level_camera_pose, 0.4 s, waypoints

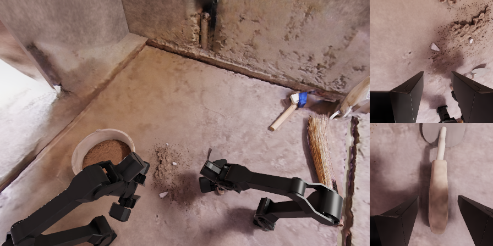R 130 908 315, -4 94 33, 99 -1 14, 50. L -167 742 228, 26 95 19, 35 -28 89, 34. Camera 943, -2 83 56, 100 2 0
R533727329496594533599499514050 L458685307526595519535472589034

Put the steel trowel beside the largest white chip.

R532729329496594533599499515000 L458686307526595519535473589035
